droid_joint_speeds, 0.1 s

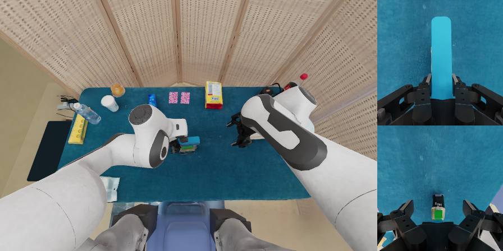R joints 3 -7 -9 -141 27 124 13, 438 -214 207, -7 40 -91, -99 -16 1, 83. L joints -23 -8 -3 -150 -26 148 32, 402 26 175, 3 -26 -96, -99 -14 1, 29. Camera 218 -21 853, 37 1 -93, 4 -100 1

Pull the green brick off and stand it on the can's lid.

[0.00, 0.00, 0.00, 0.00, 0.00, 0.00, 0.00, 0.03, -0.03, 0.01, 0.03, 0.00, 0.00, 0.01, -0.01, 1.00]
